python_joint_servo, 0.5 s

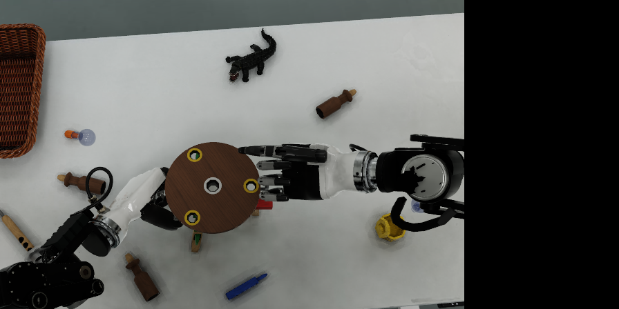R joints 80 -39 -22 96 50 9 -4, 375 -31 266, 47 78 40, 39 23 -89, 20, tips -66 120 166, -74 165 184, -68 118 134, -87 121 123, -107 124 112. L joints -51 24 17 -81 43 37 -7, 370 56 73, -6 -91 -41, 100 -4 -6, 12, tips 29 118 189, 31 168 199, 38 127 148, 59 132 142, 80 136 135. Camera 102 10 931, 37 -3 -93, -9 -100 0
right.servo_j([1.394, -0.685, -0.387, 1.677, 0.870, 0.163, -0.077])
right.gripper.move(0.020)
right.move_thumb(-0.066, 0.120, 0.166)
right.move_index(-0.074, 0.165, 0.184)
right.move_middle(-0.068, 0.118, 0.134)
right.move_ring(-0.087, 0.121, 0.123)
right.move_little(-0.107, 0.124, 0.112)
left.servo_j([-0.897, 0.419, 0.304, -1.417, 0.753, 0.649, -0.122])
left.gripper.move(0.012)
left.move_thumb(0.029, 0.118, 0.189)
left.move_index(0.031, 0.168, 0.199)
left.move_middle(0.038, 0.127, 0.148)
left.move_ring(0.059, 0.132, 0.142)
left.move_little(0.080, 0.136, 0.135)

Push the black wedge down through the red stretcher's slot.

right.gripper.move(0.026)
left.servo_j([-0.829, 0.415, 0.217, -1.385, 0.839, 0.604, -0.092])
left.gripper.move(0.000)
left.move_thumb(0.029, 0.117, 0.189)
left.move_index(0.031, 0.169, 0.199)
left.move_little(0.080, 0.135, 0.135)
